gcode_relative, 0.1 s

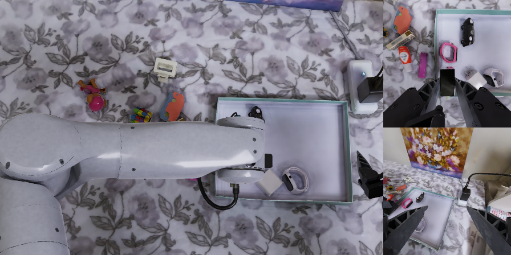R 360 -299 205, 80 22 -56, 28 -96 2, 78. L 349 -36 81, 14 -1 -99, 1 -100 1, 26. Camera 97 40 1091, 32 1 -95, 3 -100 0

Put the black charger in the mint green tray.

T2 G91 G1 X-0.3 Y-1.7 Z-5.0 A0.1 B0.0 C-0.4 S0.0
